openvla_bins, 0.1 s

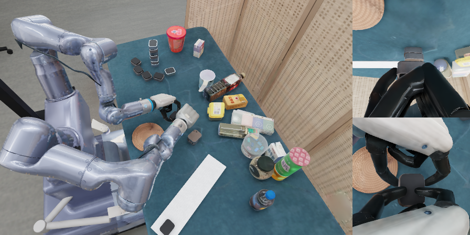R 3 -3 936, -46 11 88, 63 -66 41, 13, tips 10 99 108, -3 114 140, -13 80 91, -31 83 85, -46 81 73. L -11 -5 952, 54 75 39, 62 -67 41, 46, tips 13 93 120, 31 132 139, 33 73 86, 42 80 64, 57 79 56. Camera 907, 0 -53 -85

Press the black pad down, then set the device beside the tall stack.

128 128 128 128 128 128 33 128 128 128 128 128 128 128 128 128 128 128 128 128 128 128 128 128 128 128 128 128 63 128 128 128 128 128 128 128 128 128 128 128 128 128 128 128
